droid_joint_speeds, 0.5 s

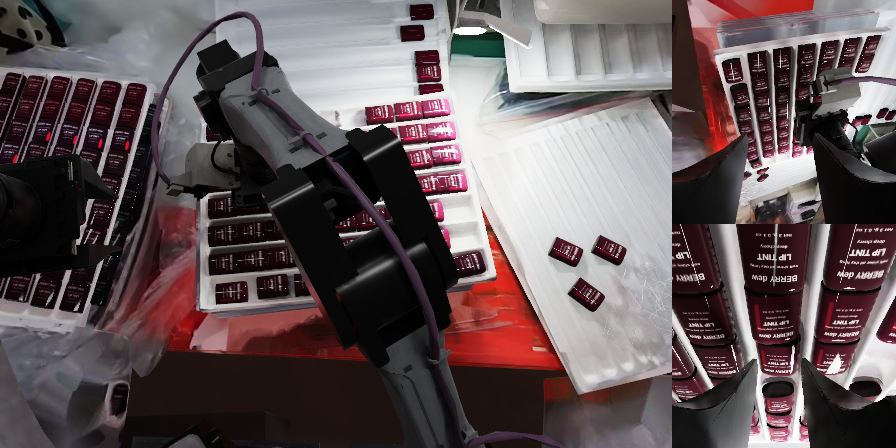R joints 32 126 96 -60 0 -66, 363 56 121, 1 1 -100, 99 14 1, 32. L joints 34 78 80 -78 6 -64, 236 231 314, 26 5 -96, 96 12 27, 49. Camera 42 -24 800, 37 5 -93, 3 -100 -4

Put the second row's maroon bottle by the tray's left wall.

[0.00, 0.01, 0.01, -0.01, 0.00, 0.00, 0.62, 0.00, 0.00, 0.00, 0.00, 0.00, 0.00, 0.44]
